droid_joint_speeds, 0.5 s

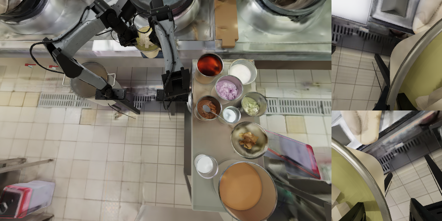R joints 15 67 74 -81 -4 47, 211 -142 236, 25 14 -96, -50 -83 -25, 44. L joints -44 86 88 -76 1 -63, 225 -7 232, 19 -20 -96, 30 -92 25, 6. Camera -263 -228 870, 19 7 -98, 4 -100 -6

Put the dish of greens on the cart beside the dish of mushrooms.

[0.00, 0.03, 0.04, -0.02, 0.00, 0.00, 0.80, 0.00, 0.00, 0.00, 0.00, 0.00, 0.00, 1.00]
